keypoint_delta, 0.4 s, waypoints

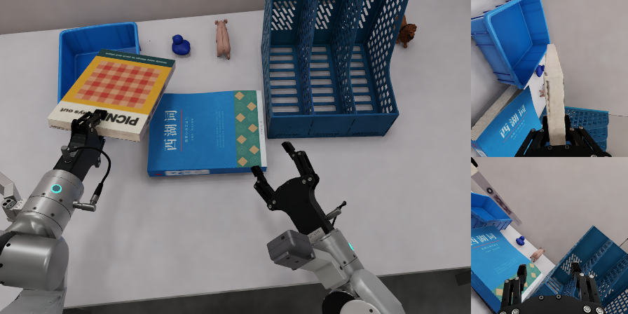R 60 571 267, -49 -12 86, 69 -66 30, 61. L -220 558 334, 13 35 93, 9 -94 34, 17. Camera 750, 0 90 43, 100 0 0

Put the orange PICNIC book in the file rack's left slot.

R437508451512511506468491483 L506498448593508462588476480
